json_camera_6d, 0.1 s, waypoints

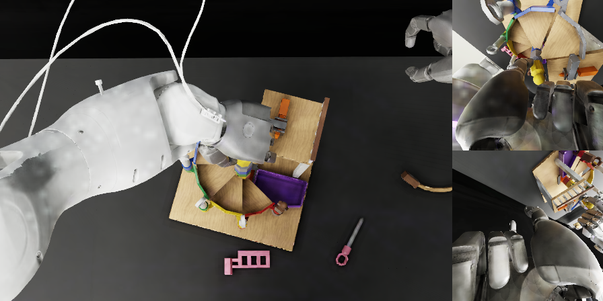R 308 -153 828, -26 17 95, -8 98 -20, 36, tips -51 -71 197, -48 -117 197, -26 -77 96, -8 -80 90, 10 -86 79. L 30 11 838, 0 19 98, 98 -22 4, 24, tips -46 79 193, -45 112 193, -25 79 99, -6 81 93, 14 87 84. Camera 1030, 0 -20 -98
{"right": {"position": [0.308, -0.153, 0.828], "rotation": [0.963, 0.126, 0.239, -0.078, 0.977, -0.201], "gripper": 0.036, "thumb": [-0.051, -0.071, 0.197], "index": [-0.048, -0.117, 0.197], "middle": [-0.026, -0.077, 0.096], "ring": [-0.008, -0.080, 0.090], "little": [0.010, -0.086, 0.079]}, "left": {"position": [0.030, 0.011, 0.838], "rotation": [-0.221, -0.958, 0.184, 0.975, -0.217, 0.039], "gripper": 0.024, "thumb": [-0.046, 0.079, 0.193], "index": [-0.045, 0.112, 0.193], "middle": [-0.025, 0.079, 0.099], "ring": [-0.006, 0.081, 0.093], "little": [0.014, 0.087, 0.084]}}

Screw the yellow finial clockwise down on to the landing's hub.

{"right": {"position": [0.308, -0.152, 0.828], "rotation": [0.963, 0.126, 0.239, -0.078, 0.976, -0.203], "gripper": 0.038, "thumb": [-0.051, -0.072, 0.197], "index": [-0.047, -0.115, 0.197], "middle": [-0.026, -0.077, 0.096], "ring": [-0.008, -0.080, 0.090], "little": [0.010, -0.086, 0.079]}, "left": {"position": [0.030, 0.011, 0.838], "rotation": [-0.220, -0.958, 0.184, 0.975, -0.216, 0.042], "gripper": 0.035, "thumb": [-0.048, 0.076, 0.194], "index": [-0.046, 0.114, 0.194], "middle": [-0.025, 0.079, 0.099], "ring": [-0.006, 0.081, 0.093], "little": [0.014, 0.087, 0.084]}}
